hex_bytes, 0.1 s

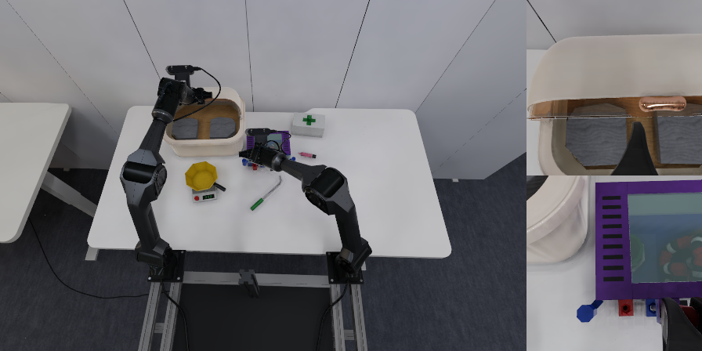R -20 949 583, 0 85 53, 100 -1 2, 13. L -265 772 709, -1 80 59, 100 0 2, 53. Camera 1079, -1 89 45, 100 2 0

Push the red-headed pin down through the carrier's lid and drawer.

8098047EE802803808FFF800800800800800800759
